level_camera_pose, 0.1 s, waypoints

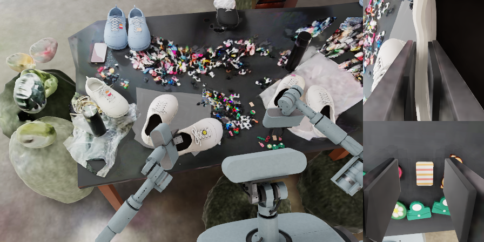R 428 1212 638, 2 100 -5, 100 -1 4, 35. L -25 1101 582, 27 62 74, 30 67 -68, 8. Camera 1244, 0 86 50, 100 0 0
R607803409502600495600499504035 L494775395527562574530567432008

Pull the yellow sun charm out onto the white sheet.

R606803409501600496600499505035 L494775395526562574530567432000
